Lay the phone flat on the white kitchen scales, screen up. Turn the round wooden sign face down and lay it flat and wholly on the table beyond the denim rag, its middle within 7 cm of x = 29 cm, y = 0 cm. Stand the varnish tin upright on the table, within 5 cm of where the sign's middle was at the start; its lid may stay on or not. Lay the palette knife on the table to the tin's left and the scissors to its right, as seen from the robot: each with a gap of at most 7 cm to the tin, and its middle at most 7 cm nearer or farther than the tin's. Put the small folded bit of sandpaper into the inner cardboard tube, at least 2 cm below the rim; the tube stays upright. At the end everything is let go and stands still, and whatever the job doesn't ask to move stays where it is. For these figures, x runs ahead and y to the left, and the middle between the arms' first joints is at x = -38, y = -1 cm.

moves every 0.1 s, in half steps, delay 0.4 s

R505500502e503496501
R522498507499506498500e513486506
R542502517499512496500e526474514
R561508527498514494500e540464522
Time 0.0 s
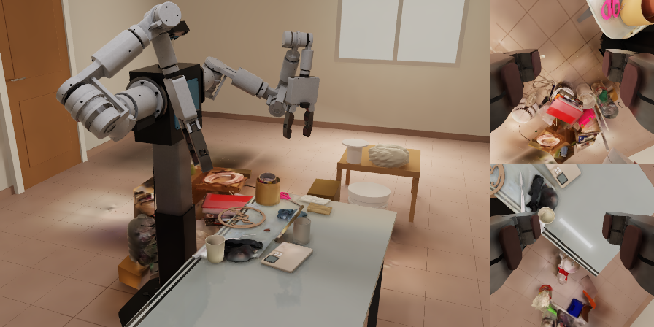C520 R469624596529596493529484406101e396559546 L564659793492600501412493453102e547617827

R575514537500518494500e551456530
R587520547499522492500e563450539
R596530555497522492500e574444552
R598542560498522490500e580444563
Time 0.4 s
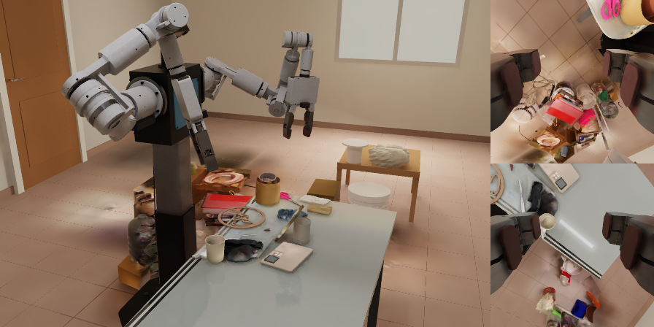C520 R476625599529595492523484404101e400555549 L564659793492600501412493453102e547617827

R600552566498524488500e581448573
R599560573500522487500e588450585
R593570575500522487500e584458591
R587578577502520487500e583464602
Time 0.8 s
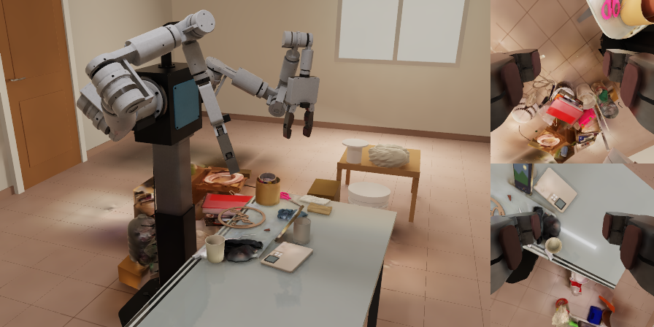C520 R495631610533593487505484401101e414545558 L564659793492600501412493453102e547617827

R578586576502516487500e578472606
R566590572502516489500e573480608
R556588571504514488500e564488607
R542588564505510490500e556496603
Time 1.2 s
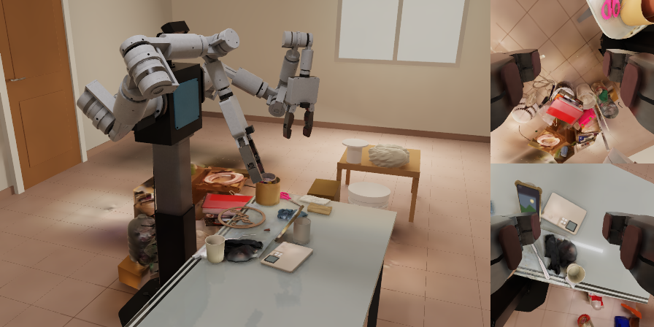C520 R516646626539590481484487402101e432536576 L564659793492600501412493453102e547617827

R532582561505506492500e545502596
R523576551504506492500e540506592
R516566543504506494500e531508580
R510552535503504497500e523508564
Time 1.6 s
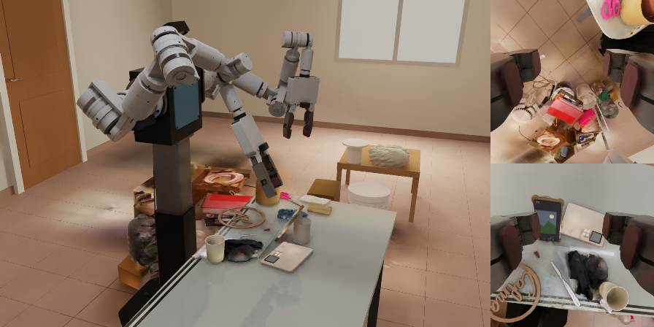C520 R530666641544588480471493405101e447532598 L564659793492600501412493453102e547617827

R508536523501502497500e514508546
R505518513e507504525
R502502506e501498508
R503494503
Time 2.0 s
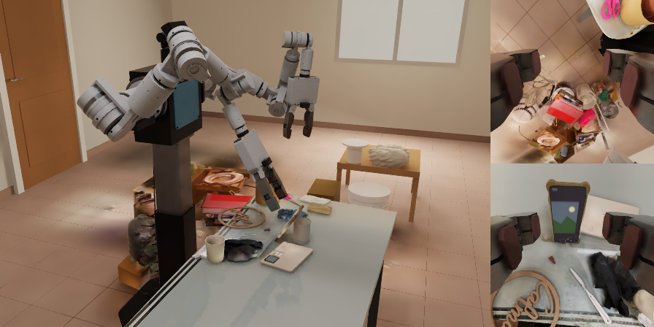C520 R534683652547586481465499406101e455534615 L564659793492600501412493453102e547617827

R504494501
R504494501
R504492501
R505492502
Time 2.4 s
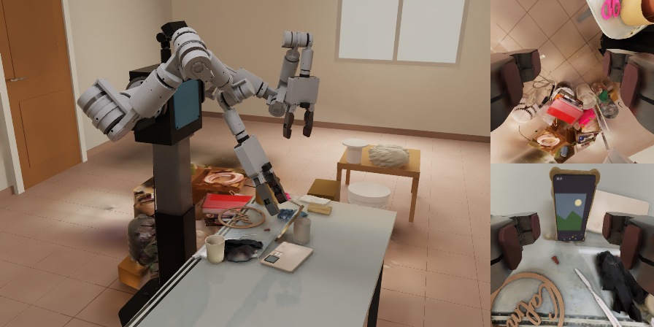C520 R534687654547586481465499406101e458535620 L564659793492600501412493453102e547617827

R503496501
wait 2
R521534494502502499500e518522508
R556598480e553566523
R557612475498502501500e558578526
R524558485e529542515
R499518498
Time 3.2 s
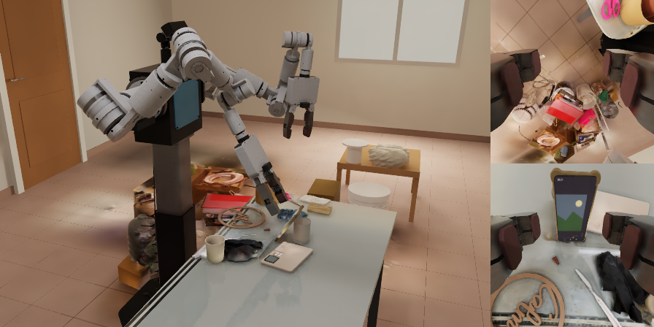C520 R536688654548586482465500406101e459536621 L564659793492600501412493453102e547617827

hold
hold
hold
R500500500500500500465
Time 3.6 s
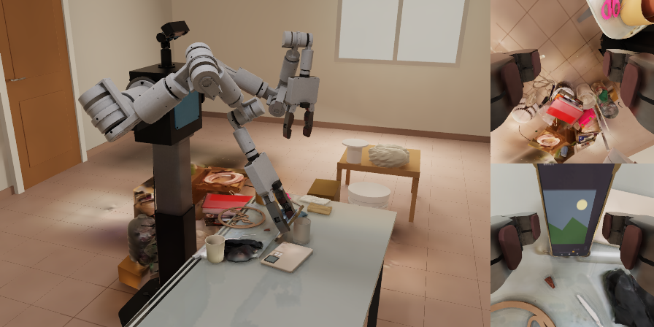C520 R544704651547586481464499407101e466546624 L564659793492600501412493453102e547617827

R500500500500500500465
R500500500500500500495
R500500500502500499511
hold
R497500499500500500508
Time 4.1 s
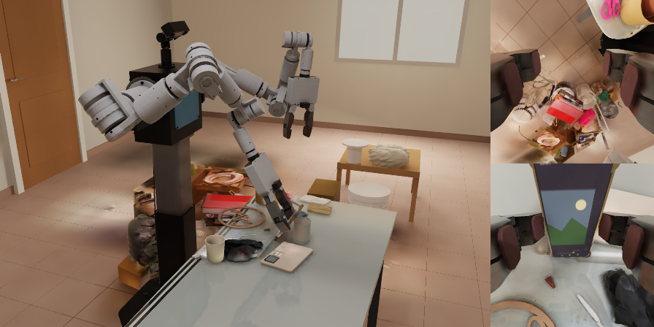C520 R544704651547586481464499407071e466547624 L564659793492600501412493453102e547617827

hold
R500500500500500500507
hold
hold
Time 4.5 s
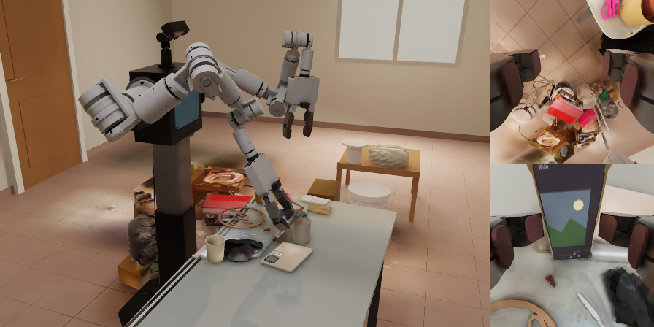C520 R543704651547586481464500407068e466546624 L564659793492600501412493453102e547617827

hold
hold
R500500500500500500506
hold
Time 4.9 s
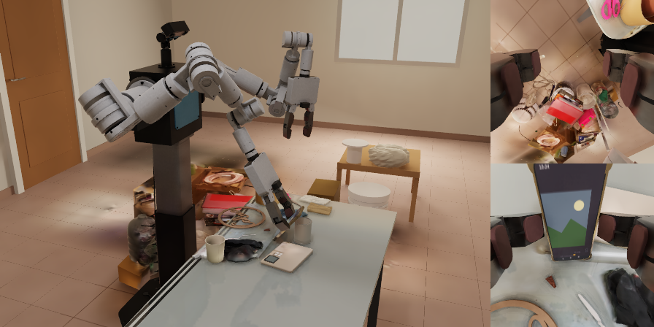C520 R544704651547586481464500407067e466546624 L564659793492600501412493453102e547617827

hold
hold
hold
hold
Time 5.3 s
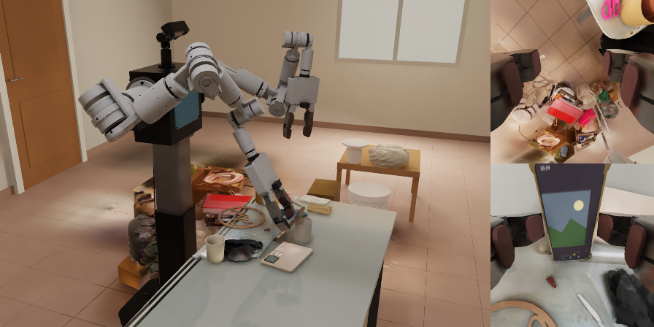C520 R544704651547586481464500407068e466546624 L564659793492600501412493453102e547617827

hold
R495482504
R489462506
R486440507
R484424508e473466465
R486432507e475474466
R486444509
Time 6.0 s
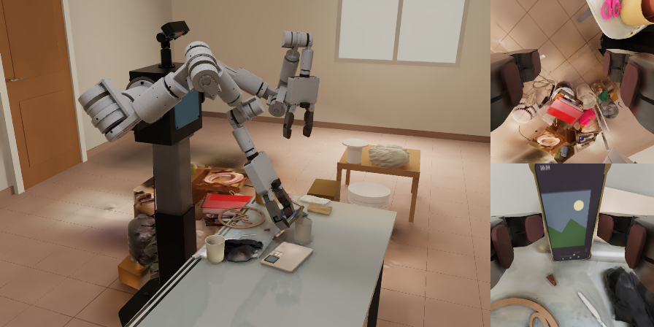C520 R543702651547586481464500407068e465545623 L564659793492600501412493453102e547617827

R493468505
R501492502
hold
hold
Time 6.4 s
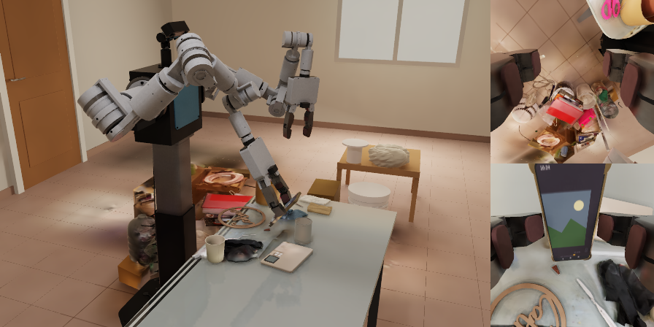C520 R539688653547586481464500407068e460539618 L564659793492600501412493453102e547617827

R498504490505508502500e498500490
R493516464517526507500e497506463
R490530436531548510500e493514428
R490540419543568514500e488522402
R493542411550578514500e481530388
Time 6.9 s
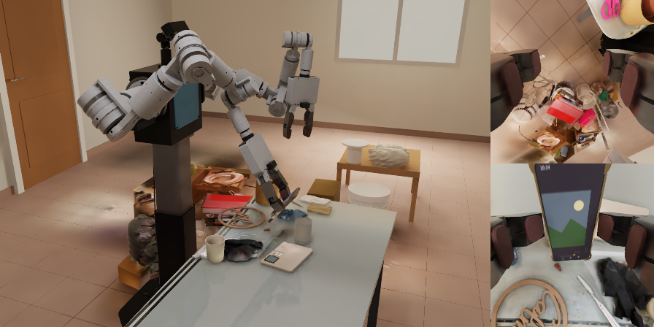C520 R539685653547586482463501407068e458537616 L564659793492600501412493453102e547617827

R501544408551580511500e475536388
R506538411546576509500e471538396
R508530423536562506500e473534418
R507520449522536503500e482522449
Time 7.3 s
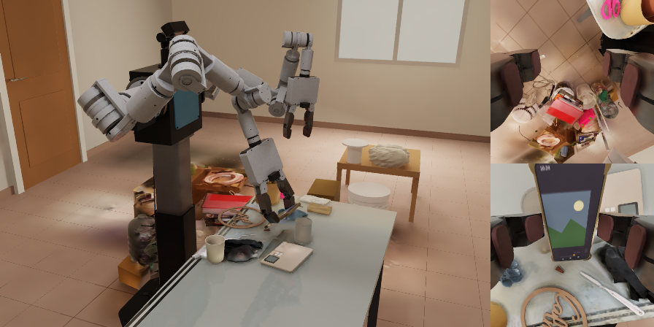C520 R537691642535593487435514426068e457539604 L564659793492600501412493453102e547617827

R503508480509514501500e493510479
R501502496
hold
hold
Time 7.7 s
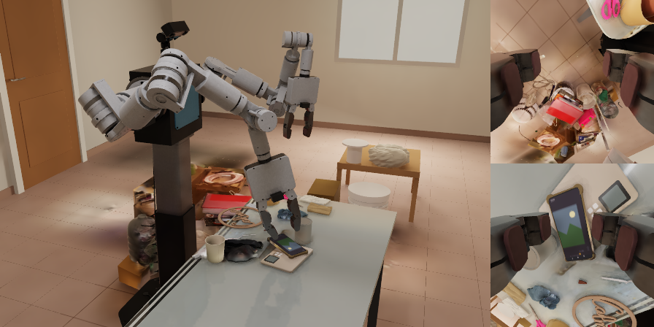C520 R538699623526596504405526481067e451547583 L564659793492600501412493453102e547617827

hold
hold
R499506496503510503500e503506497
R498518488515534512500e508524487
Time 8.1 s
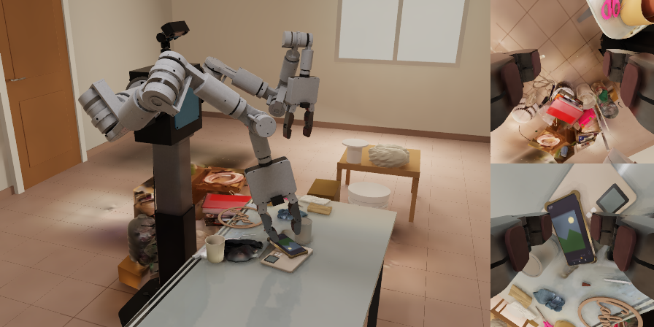C520 R538700621526596505405526485066e450548580 L564659793492600501412493453102e547617827

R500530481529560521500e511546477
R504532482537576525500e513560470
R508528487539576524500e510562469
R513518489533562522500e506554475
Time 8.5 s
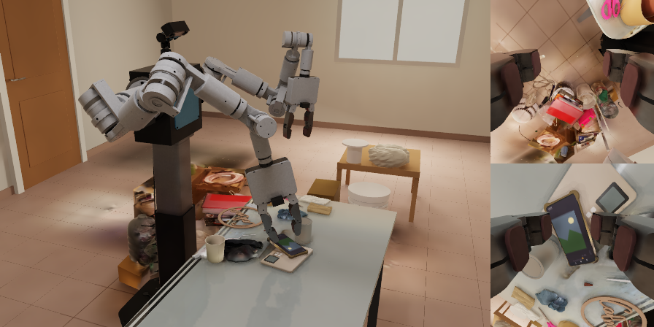C520 R539700621524597506403525493067e451550579 L564659793492600501412493453102e547617827

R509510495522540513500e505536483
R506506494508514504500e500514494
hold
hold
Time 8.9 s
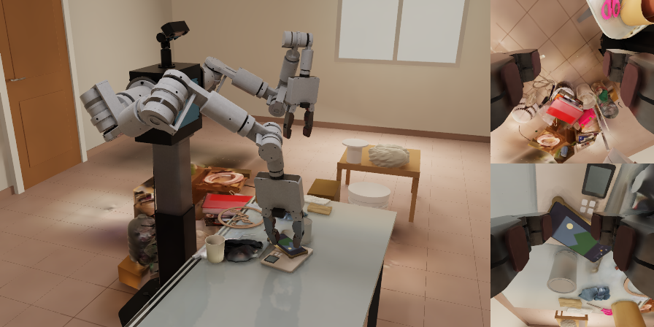C520 R539706618514597522412502547067e453560574 L564659793492600501412493453102e547617827

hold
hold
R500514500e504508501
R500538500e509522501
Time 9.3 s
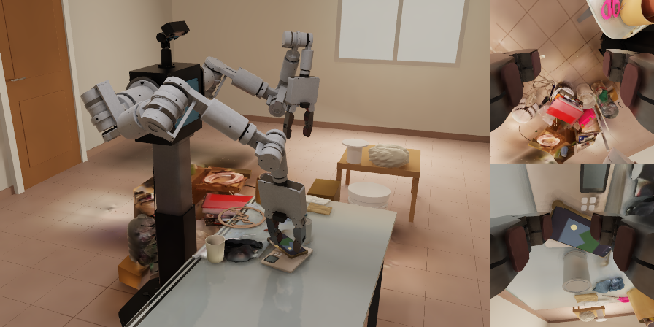C520 R540707617513595527418495557067e454564572 L564659793492600501412493453102e547617827

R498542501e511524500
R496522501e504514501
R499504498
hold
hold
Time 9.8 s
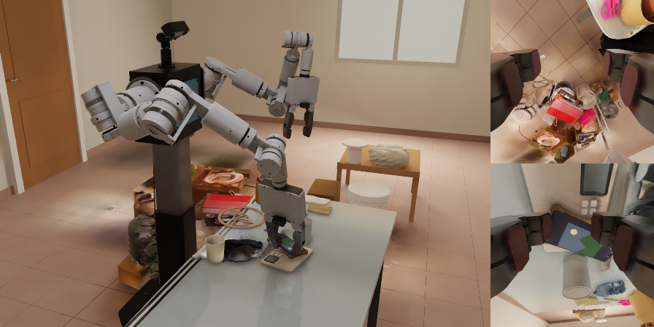C520 R540712617513595527418495557067e454566572 L564659793492600501412493453102e547617827

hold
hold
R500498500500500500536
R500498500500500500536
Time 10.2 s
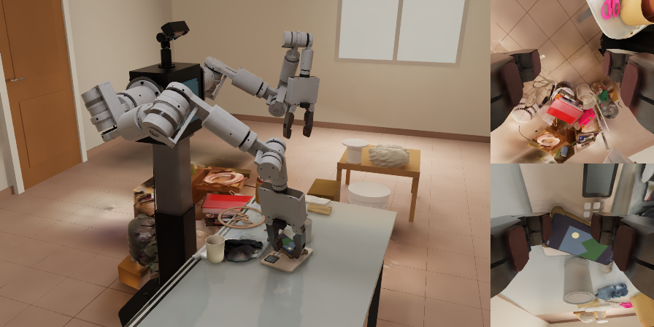C520 R541713617514595527418495557067e455568572 L564659793492600501412493453102e547617827

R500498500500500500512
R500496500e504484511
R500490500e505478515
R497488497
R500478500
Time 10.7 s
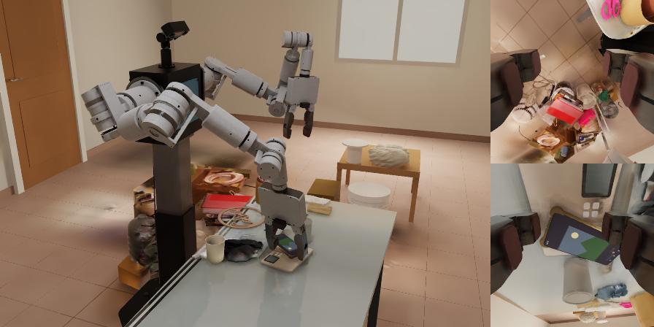C520 R540713617513595527418495557101e455567572 L564659793492600501412493453102e547617827

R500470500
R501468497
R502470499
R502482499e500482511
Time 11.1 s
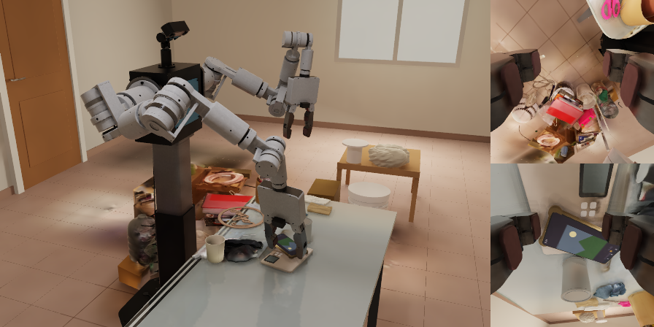C520 R540712617513595527418495557101e455565574 L564659793492600501412493453102e547617827

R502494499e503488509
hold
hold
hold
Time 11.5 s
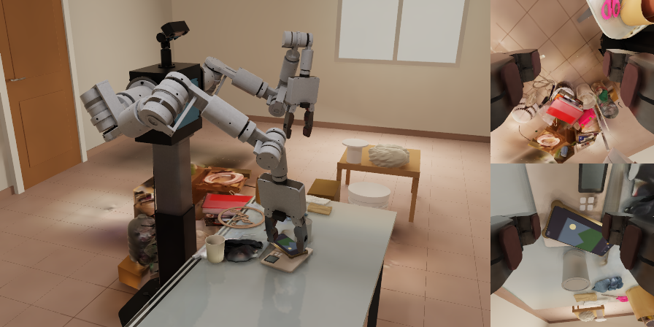C520 R540706617513595527418495557101e454561574 L564659793492600501412493453102e547617827

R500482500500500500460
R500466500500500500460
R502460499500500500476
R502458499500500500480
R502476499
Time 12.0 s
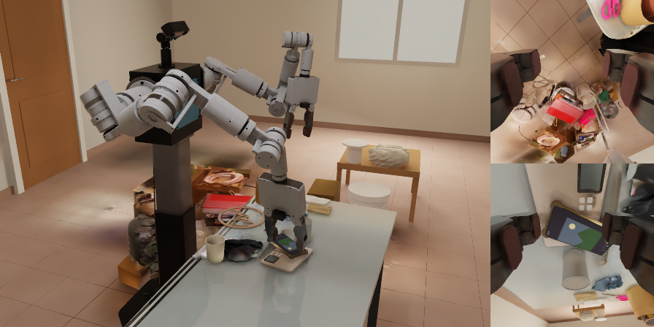C520 R540705617513595527418495557081e454559575 L564659793492600501412493453102e547617827

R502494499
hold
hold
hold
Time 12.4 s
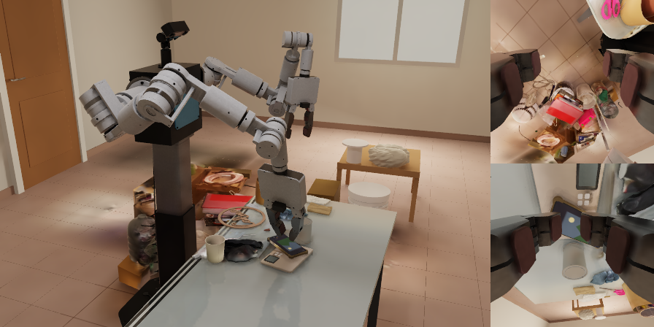C520 R540697617513595527418495557038e452555576 L564659793492600501412493453102e547617827

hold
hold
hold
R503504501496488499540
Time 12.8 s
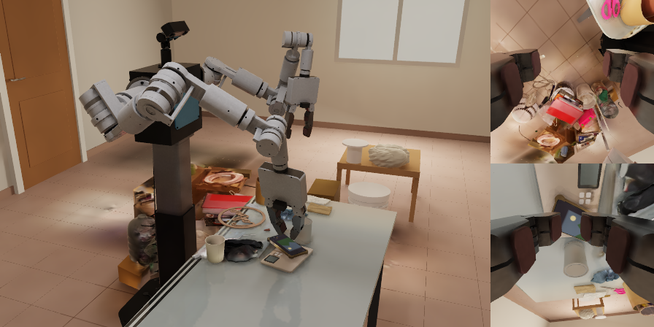C520 R540696617513595527418495557038e452555576 L564659793492600501412493453102e547617827

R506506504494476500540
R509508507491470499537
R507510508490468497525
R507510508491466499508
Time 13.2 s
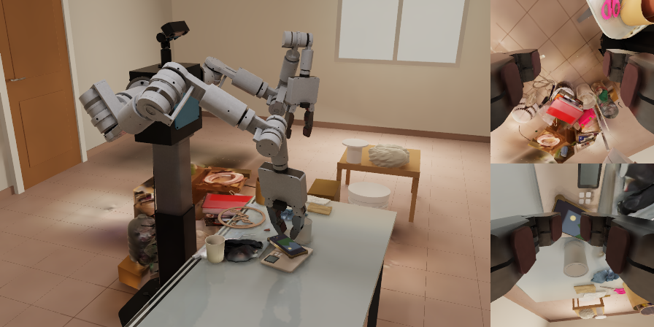C520 R540696617513596527417495555050e453555576 L564659793492600501412493453102e547617827

R509510507489466500500
R511510507489466498500
R507510508491466499500
R507510508491468499500e526504542
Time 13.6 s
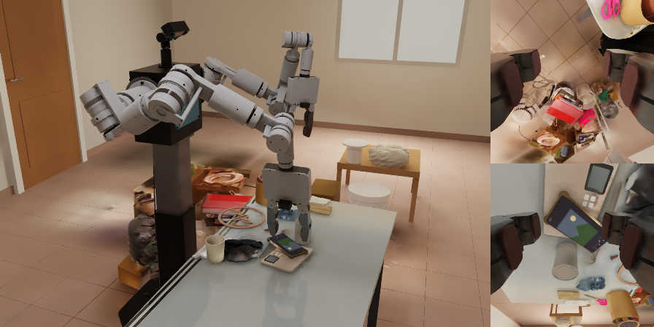C520 R542698618508597523406499535101e458557582 L564659793492600501412493453102e547617827

R506510506491470499500e522500543
R503508501494480500500
R506504504496482499500
R504506505494478500500
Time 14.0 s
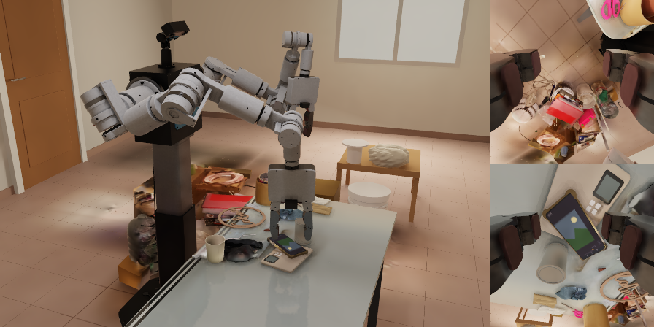C520 R543699619504598518401502512101e463560587 L564659793492600501412493453102e547617827

R504508505493478498500
R504506505493480498500
R504504505496482499500e511496530
R504504505496484499500e511496530
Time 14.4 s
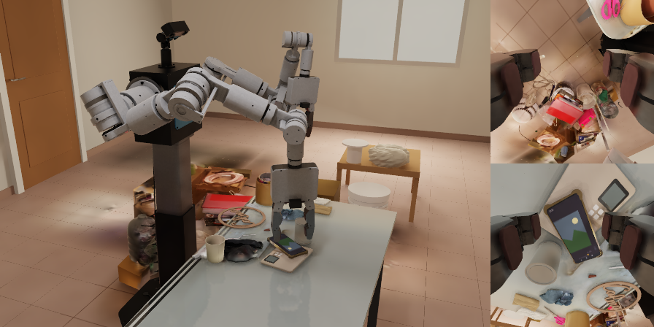C520 R545701620501599512400502492101e467561594 L564659793492600501412493453102e547617827

R501506497494486500500
R503502501498490501500
R503502503498492501500
R503504503496488499500
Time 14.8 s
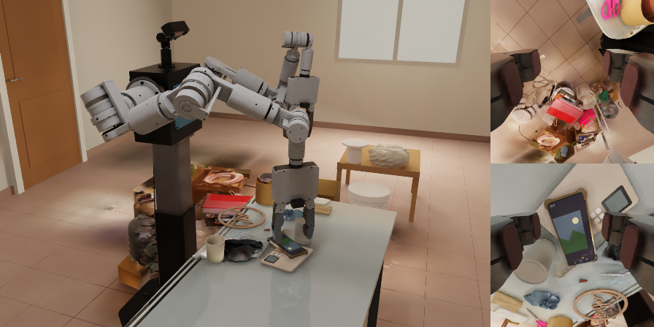C520 R545703622500600508403502477101e469562599 L564659793492600501412493453102e547617827

R501504504496488499500e504492522
R501504504497488499500e504492522
R502504499496488499500
R502502499496490499500
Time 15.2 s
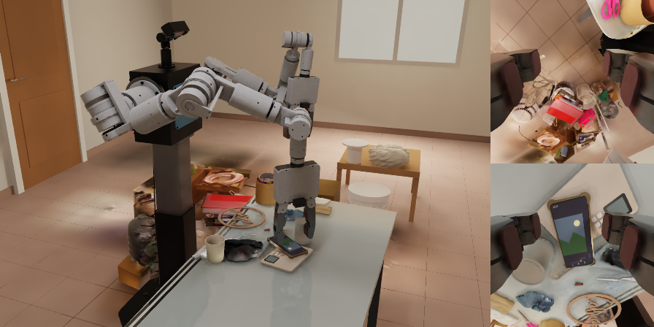C520 R546703622500600505405501468101e470562602 L564659793492600501412493453102e547617827

R501504502497490499500
R503504503498488501500
R503502503498488501500
R505502502497488499500e503492520
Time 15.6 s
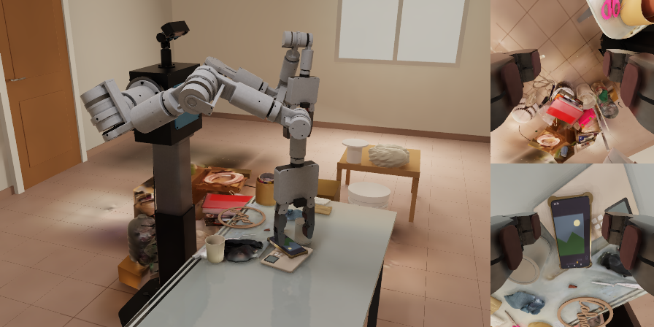C520 R546704622499600503408501460101e471561606 L564659793492600501412493453102e547617827

R501502502497492499500e503490520
hold
hold
hold
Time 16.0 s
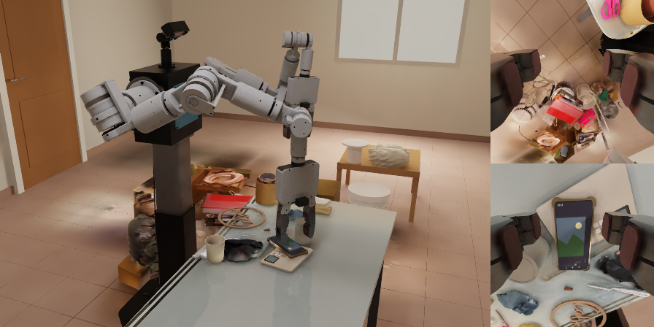C520 R547704623500600501412500452101e472562608 L564659793492600501412493453102e547617827

hold
R496520508e504508505
R487558522e509522507
R483562523e511524507
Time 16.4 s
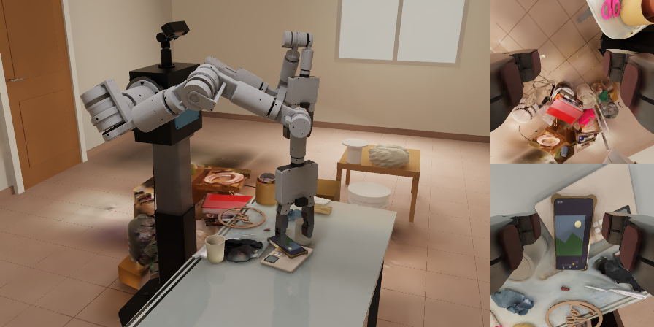C520 R547705623500600500414500450101e472561610 L564659793492600501412493453102e547617827

R490532512e506514504
R497508503
hold
hold
hold
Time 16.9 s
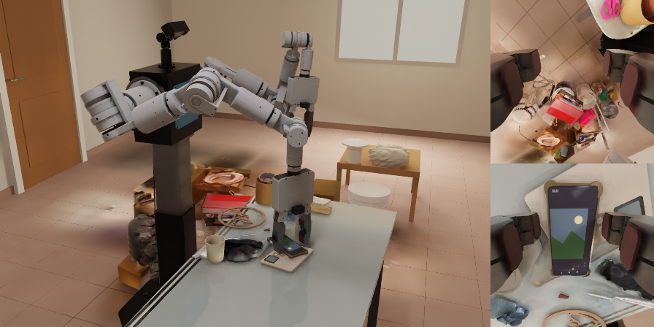C520 R544714626500600500413500450101e473564611 L564659793492600501412493453102e547617827

hold
R500502500
R500504500
R500504500
R500504500
R498506501
R500506500e504496516
Re503494520
R500500500
R500500500
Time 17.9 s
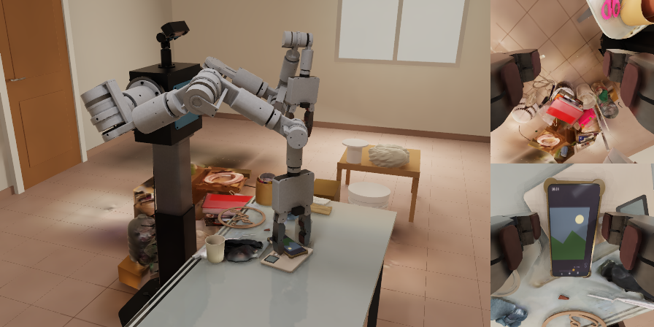C520 R545715626500600500414500450101e473564611 L564659793492600501412493453102e547617827

R499498498
hold
hold
R500500500500500500462
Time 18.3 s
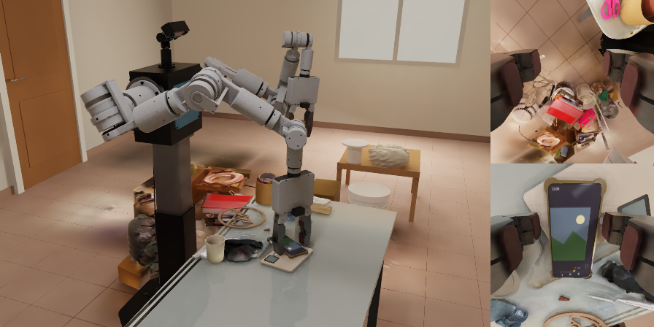C520 R545715627500600500413500450101e474563613 L564659793492600501412493453102e547617827

R500500500500500500462
R500498500500500500493
R500500500500500500510
hold
R500500500500500500506
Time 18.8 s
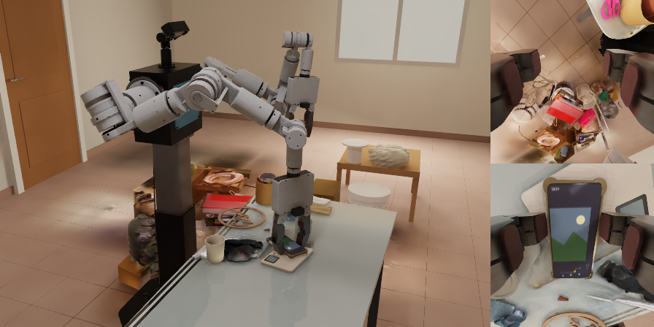C520 R544715626500600500414500450070e474563613 L564659793492600501412493453102e547617827

hold
hold
hold
hold
